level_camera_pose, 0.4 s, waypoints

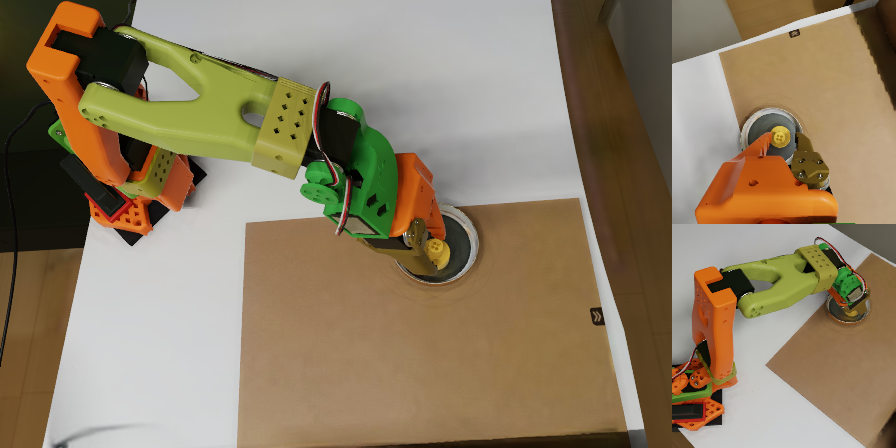R 19 439 150, 41 91 -11, -28 1 -96, 24. Camera 476, -13 92 37, 99 14 0
R505610288541591489472501404024

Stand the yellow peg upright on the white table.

R505610288541591489473501404020
